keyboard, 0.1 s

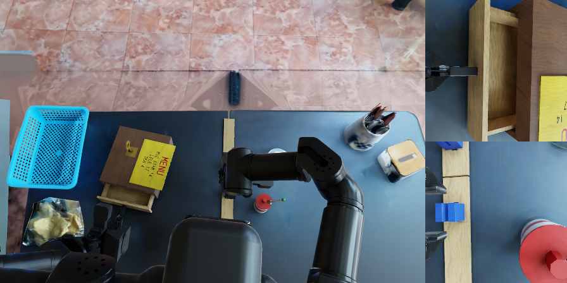R 70 1191 326, -7 100 -1, -4 -1 -100, 43. L -330 1220 221, 14 79 60, 97 0 -23, 1. Camera 1257, 1 92 40, 100 -1 0

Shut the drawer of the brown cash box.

L> d2 w8
